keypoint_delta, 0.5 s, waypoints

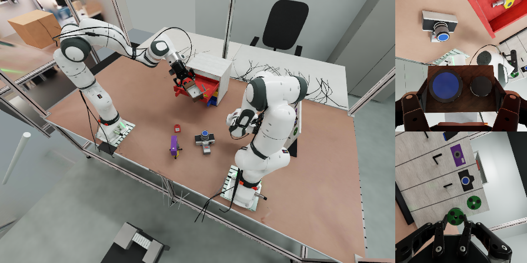R 529 878 606, 94 8 -33, -5 -93 -35, 48. L -47 714 881, 52 66 -54, 84 -26 48, 73. Camera 1069, 0 81 59, 100 0 0

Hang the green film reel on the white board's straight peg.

R513501499498465488502540515 L500500500466511481534490519
